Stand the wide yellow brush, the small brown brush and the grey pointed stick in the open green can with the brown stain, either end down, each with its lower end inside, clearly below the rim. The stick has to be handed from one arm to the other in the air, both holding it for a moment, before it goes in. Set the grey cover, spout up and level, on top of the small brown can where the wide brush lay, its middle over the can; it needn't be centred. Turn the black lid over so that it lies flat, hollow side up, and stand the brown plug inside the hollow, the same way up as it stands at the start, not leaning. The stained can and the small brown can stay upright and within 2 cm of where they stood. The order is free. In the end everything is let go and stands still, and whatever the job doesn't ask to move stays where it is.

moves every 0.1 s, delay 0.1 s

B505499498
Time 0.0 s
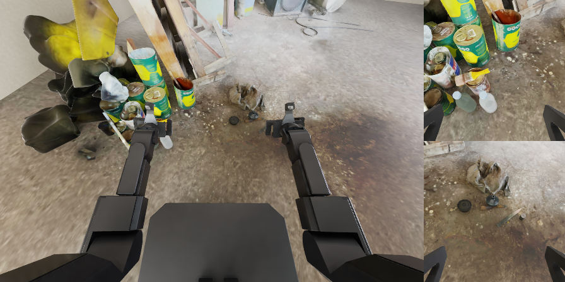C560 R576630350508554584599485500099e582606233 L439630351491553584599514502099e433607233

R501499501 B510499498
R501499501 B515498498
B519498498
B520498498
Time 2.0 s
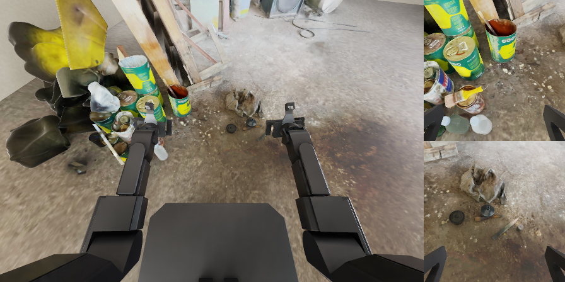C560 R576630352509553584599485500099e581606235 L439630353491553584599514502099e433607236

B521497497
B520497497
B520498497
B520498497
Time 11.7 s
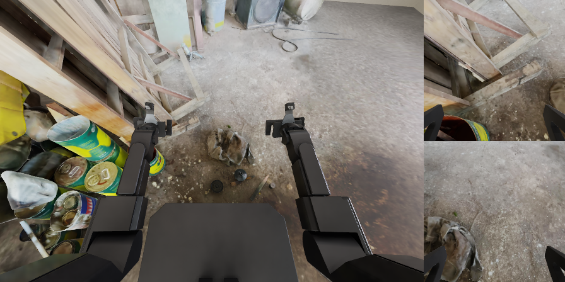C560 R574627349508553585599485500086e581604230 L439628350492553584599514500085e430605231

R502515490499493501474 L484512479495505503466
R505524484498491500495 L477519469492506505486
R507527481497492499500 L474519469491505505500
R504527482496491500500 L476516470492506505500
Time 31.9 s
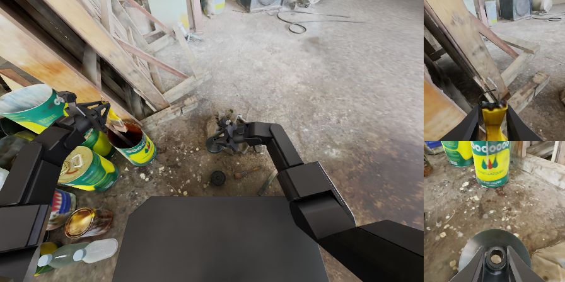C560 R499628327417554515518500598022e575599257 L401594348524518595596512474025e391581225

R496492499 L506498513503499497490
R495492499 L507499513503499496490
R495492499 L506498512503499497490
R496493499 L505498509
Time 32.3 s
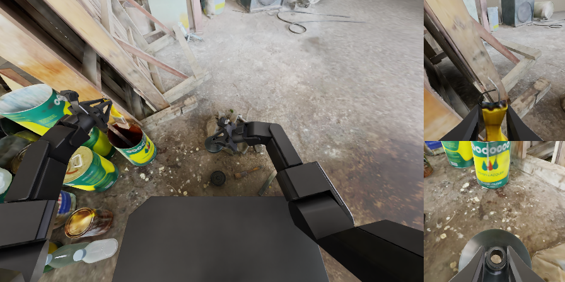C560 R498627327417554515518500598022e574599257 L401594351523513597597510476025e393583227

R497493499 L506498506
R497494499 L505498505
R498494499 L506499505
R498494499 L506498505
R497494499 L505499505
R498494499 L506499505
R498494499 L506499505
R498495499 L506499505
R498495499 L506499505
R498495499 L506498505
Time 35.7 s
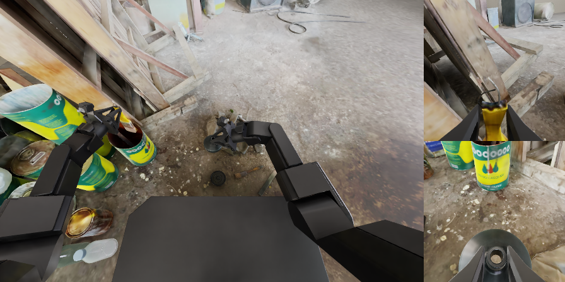C560 R498626327417553515518500598022e574599256 L403610352523512597596511476025e396586231

L499534500497500501490
L499532500496500501490
L499529501496499501490
L500528501496499502490
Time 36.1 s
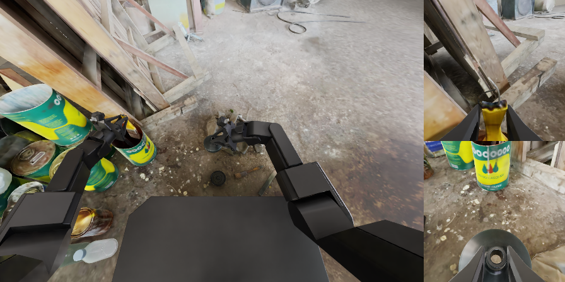C560 R498626327417553515518500598022e574599256 L403622353523516596596512475025e398587235

L501526501497500502490
L500523501497500501490
L498518501
L499514500498499501490
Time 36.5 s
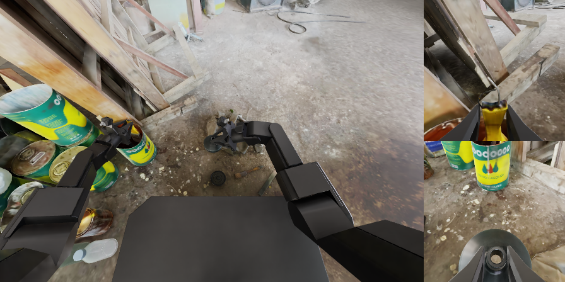C560 R498626327417553515518500598022e574599256 L404630353523519595596513475025e399587238

L499512500
L501510500
L500509500498500501490
L500508500
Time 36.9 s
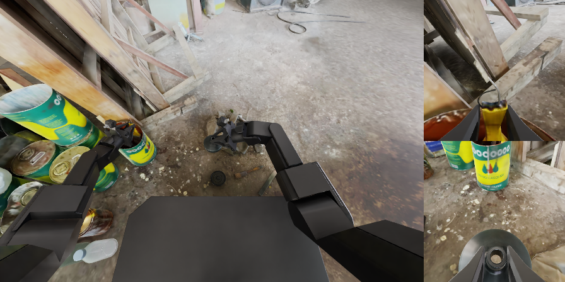C560 R498626327417553515518500598022e574599256 L404635353522521595596514475025e400587240

L500504500
L500504501
L500505500
L499505500
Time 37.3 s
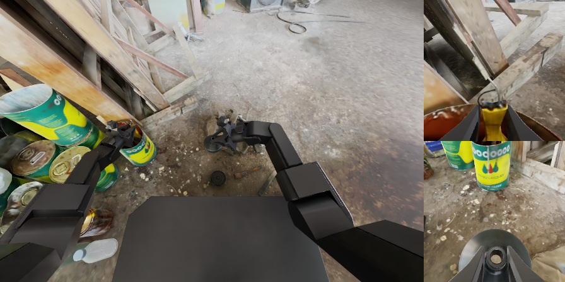C560 R498626327417553515518500598022e574599256 L404636354522522595596514475025e401587241

L500505498
L500505498
L501505497
L501505497
L501504497
L501504497
L501504497
L501504497
L501504497
L501504497
L501504497
L501503497
L501503498
L501502498
L501502498
L501502498
L501502498
L501502498
L501502498
L501502498
L501502498
L501502499
L501502499499500500517
L501502499499500500517
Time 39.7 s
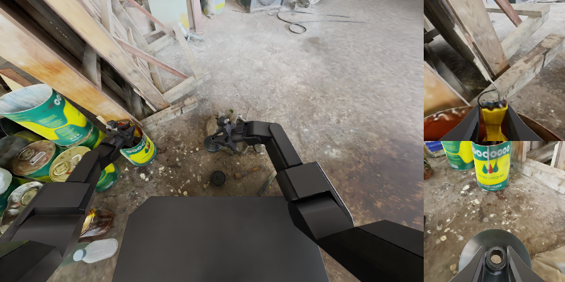C560 R498626327417553515518500598022e574599256 L403636354521521595596514475025e401587242

L501501499499500500515
L500501498
hold
hold
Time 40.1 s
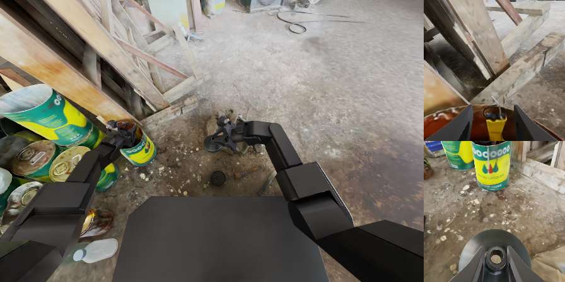C560 R498626327417553515518500598022e574599256 L403637354521522595596514475040e401587242

hold
L501496497
L500491496
L498476492
L495461490
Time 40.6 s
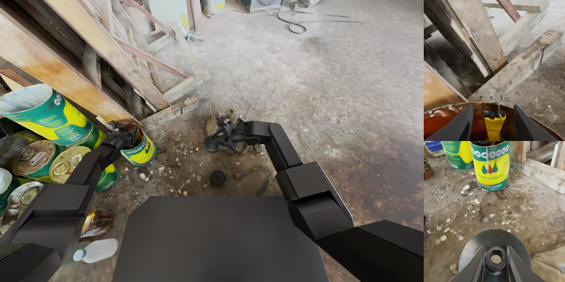C560 R498626327417553515518500598022e574599256 L405637352521526594596512475040e400588239

L501452491504504501540
L504448494504507503540
L512456499504509503540
L522466499504512502527
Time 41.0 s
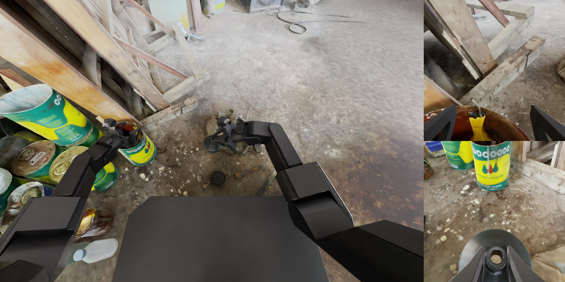C560 R498626327417553515518500598022e574599256 L411626348530526592594512467084e399587232

L521478499502511501516
L522482498500511502506
L524482499500512502500
L526480501502512502500
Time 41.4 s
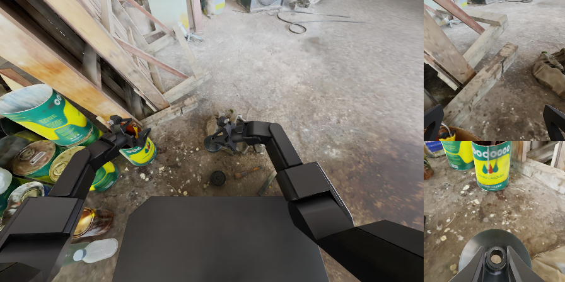C560 R498626327417553515518500598022e574599256 L425624345545528585587509451099e398587232

L526481502501512502500
L527477504502513501500
L526474507503512501500
L525477506503512501500
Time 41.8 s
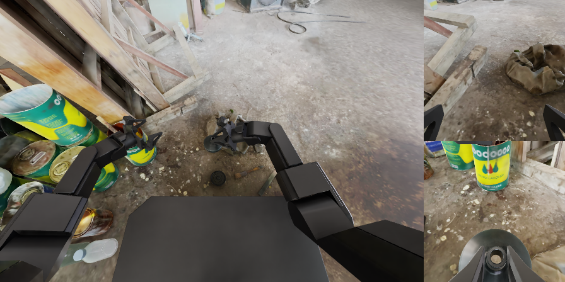C560 R498626327417553515518500598022e574599256 L438623342559531575577507436099e398586235

L528479504502513501500
L526481505502512501500
L527482503502512500500
L529487499502512500500
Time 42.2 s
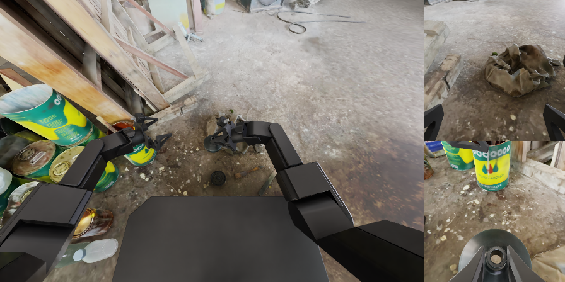C560 R498626327417553515518500598022e574599256 L449621340570533564566506425099e398586239

L528491498501511500500
L529494495501512499500
L529496494502513499500
L525499495501511500500
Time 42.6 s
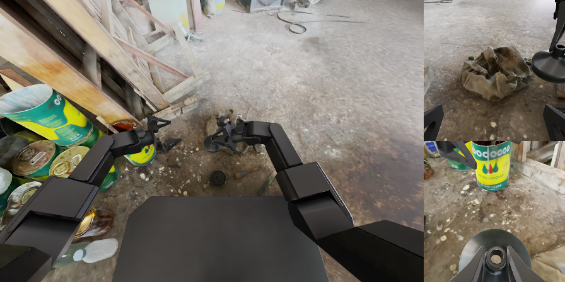C560 R498626327417553515518500598022e574599256 L464623334582533547549504413099e400586244

L526501494500511500500
L527501493500512500500
L526501495500512500500
L513496502502506500500
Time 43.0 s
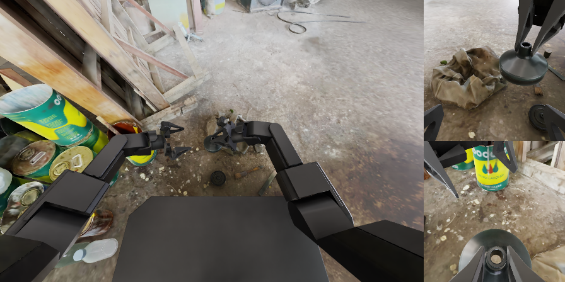C560 R498626327417553515518500598022e574599256 L476627327589535531533501405099e402587249

L509495504502504499500
L509496502502505500500
L512497501501506500500
L511494503501505499500
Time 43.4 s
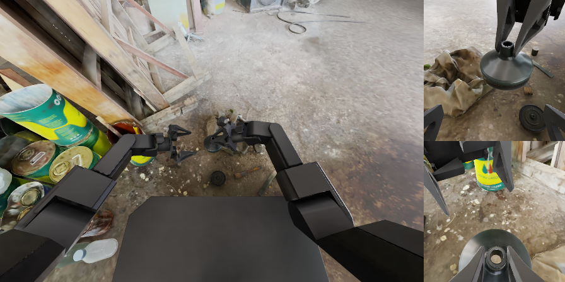C560 R498626327417553515518500598022e574599256 L481629324591534524525499403099e405587252

L506494506502504500500
L504494506502503500500
L501492508
L501492508
